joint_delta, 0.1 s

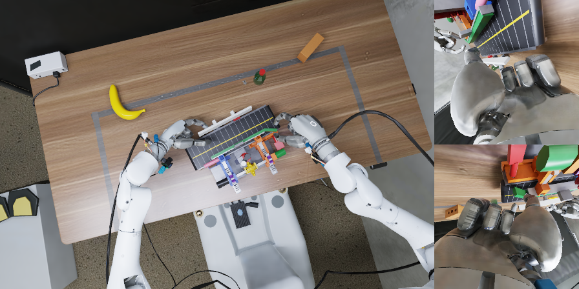R joints -67 -55 -15 -136 -10 -39 8, 501 -144 144, 18 48 -86, -93 37 1, 26, tips -61 -146 229, -59 -180 229, -28 -145 132, -7 -147 129, 13 -153 122. L joints 31 47 31 -93 -18 21 -40, 544 93 137, -43 -75 -50, 79 -5 -61, 60, tips -73 134 219, -75 206 221, -33 152 123, -12 154 120, 8 159 113. Camera 404 98 1133, 10 -3 -99, -28 -96 0

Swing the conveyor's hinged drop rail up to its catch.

R500500500500500500500502t500500500i500500500 L518513490475493513508503t500500500i500499500m500500500
